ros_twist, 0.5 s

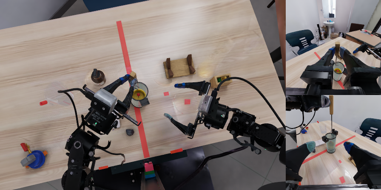R 245 -93 168, 54 83 -14, 84 -55 1, 83. L 305 9 254, 70 -72 -3, -72 -70 0, 12. Camera 148 15 779, 21 -5 -98, -21 -98 1

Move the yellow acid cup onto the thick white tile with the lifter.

right_twist: {linear: {x: 0.000, y: 0.000, z: 0.000}, angular: {x: 0.00, y: 0.00, z: 0.00}}
right_gripper: {position: 0.084}
left_twist: {linear: {x: 0.008, y: 0.012, z: -0.076}, angular: {x: 0.00, y: 0.00, z: 0.00}}
left_gripper: {position: 0.000}
